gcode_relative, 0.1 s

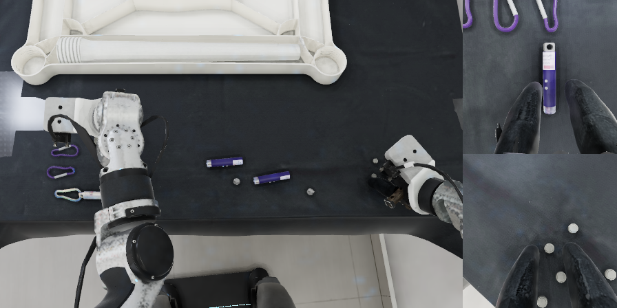R 272 -294 18, 46 33 -82, 57 -82 -1, 19. L 402 161 39, 25 33 -91, 97 -15 21, 21. Camera 149 -8 719, 26 -5 -96, -11 -99 3

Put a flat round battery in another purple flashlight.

T1 G91 G1 X0.0 Y0.0 Z0.0 A0.0 B0.0 C0.0 S19.4
T2 G91 G1 X0.2 Y-2.2 Z1.9 A0.2 B0.4 C-2.6 S21.9
